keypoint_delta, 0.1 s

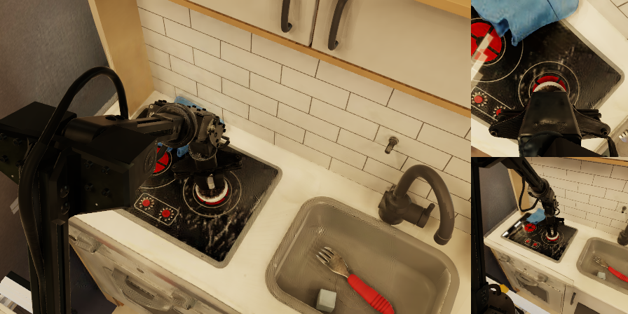R -38 626 384, 5 99 11, 99 -6 14, 12. Camera 729, 0 83 56, 100 0 0

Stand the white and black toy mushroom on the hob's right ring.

R501505503514498504489499501
